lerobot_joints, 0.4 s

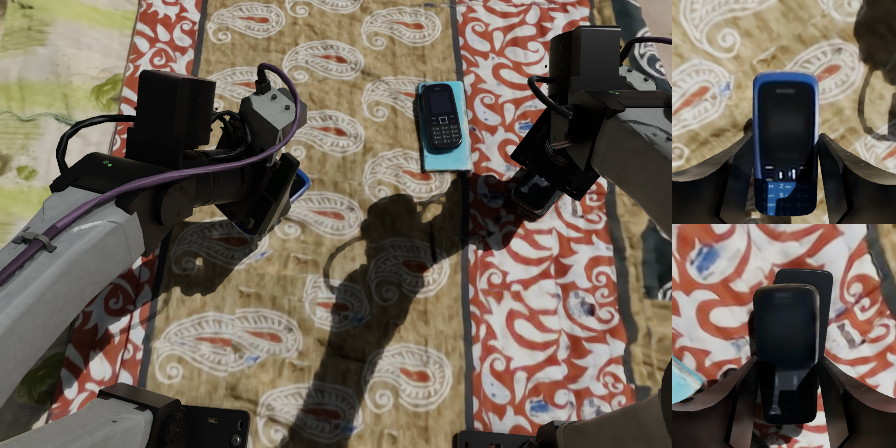R joints 3 100 65 -31 20 35, 375 -248 48, 40 -32 -86, -60 -80 2, 47. L joints -11 77 47 -24 21 21, 301 125 89, 47 -45 -76, -64 -77 5, 51. Camera 57 -2 646, 35 6 -94, 8 -100 -4
{"right_j1.pos": 3.1, "right_j2.pos": 100.3, "right_j3.pos": 64.9, "right_j4.pos": -30.7, "right_j5.pos": 20.1, "right_j6.pos": 35.3, "right_grip.pos": 54, "left_j1.pos": -10.6, "left_j2.pos": 77.1, "left_j3.pos": 47.1, "left_j4.pos": -24.4, "left_j5.pos": 20.8, "left_j6.pos": 21.5, "left_grip.pos": 59}

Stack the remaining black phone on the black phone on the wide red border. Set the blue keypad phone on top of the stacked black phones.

{"right_j1.pos": 2.2, "right_j2.pos": 100.8, "right_j3.pos": 63.6, "right_j4.pos": -27.7, "right_j5.pos": 22.3, "right_j6.pos": 36.7, "right_grip.pos": 2, "left_j1.pos": -14.9, "left_j2.pos": 77.8, "left_j3.pos": 50.6, "left_j4.pos": -20.7, "left_j5.pos": 16.3, "left_j6.pos": 17.1, "left_grip.pos": 12}
